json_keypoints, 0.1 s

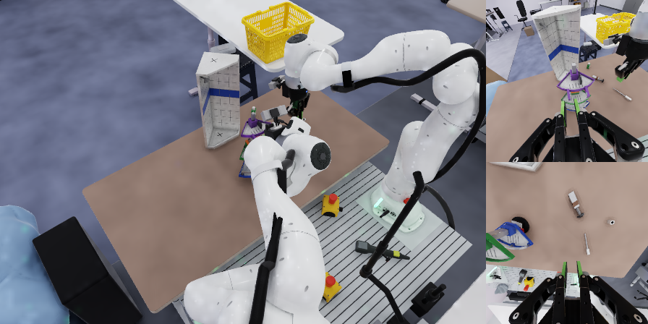R 408 -207 192, -10 -5 -99, 23 -97 3, 25. L 322 55 307, 79 -12 -60, -15 -99 1, 23. Camera -274 578 1171, 50 -38 -78, -60 -80 0
{"right": {"points": [420.2, -201.1, 311.2, 402.7, -185.2, 191.3, 413.0, -229.5, 192.6]}, "left": {"points": [227.3, 69.8, 379.3, 318.7, 33.7, 307.2, 325.2, 76.4, 306.9]}}

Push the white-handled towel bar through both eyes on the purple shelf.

{"right": {"points": [422.1, -224.6, 280.2, 403.2, -208.5, 160.5, 415.0, -252.8, 161.5]}, "left": {"points": [227.5, 70.1, 379.2, 318.9, 33.9, 307.1, 325.3, 76.7, 306.7]}}
